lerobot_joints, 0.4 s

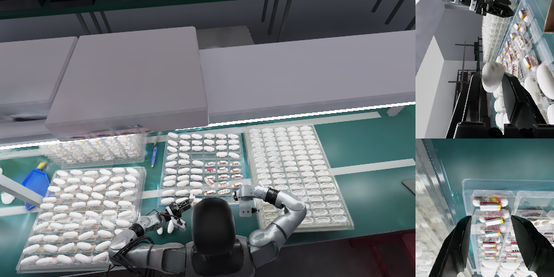R joints -71 -66 69 -14 -37 -28 65, 255 -145 67, 19 -2 -98, 9 100 0, 46. L joints -36 87 -62 -12 36 -28 36, 233 88 142, 44 -89 -12, -11 8 -99, 22. Camera -89 20 1079, 57 -3 -82, -9 -100 -3
{"right_j1.pos": -70.7, "right_j2.pos": -66.5, "right_j3.pos": 69.3, "right_j4.pos": -14.5, "right_j5.pos": -37.0, "right_j6.pos": -27.6, "right_j7.pos": 65.2, "right_grip.pos": 57, "left_j1.pos": -35.6, "left_j2.pos": 87.1, "left_j3.pos": -61.6, "left_j4.pos": -12.0, "left_j5.pos": 35.6, "left_j6.pos": -28.4, "left_j7.pos": 36.2, "left_grip.pos": 27}

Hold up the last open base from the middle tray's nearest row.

{"right_j1.pos": -71.1, "right_j2.pos": -65.5, "right_j3.pos": 69.2, "right_j4.pos": -14.3, "right_j5.pos": -38.2, "right_j6.pos": -27.5, "right_j7.pos": 65.1, "right_grip.pos": 56, "left_j1.pos": -35.6, "left_j2.pos": 87.1, "left_j3.pos": -61.6, "left_j4.pos": -12.0, "left_j5.pos": 35.6, "left_j6.pos": -28.4, "left_j7.pos": 36.2, "left_grip.pos": 20}
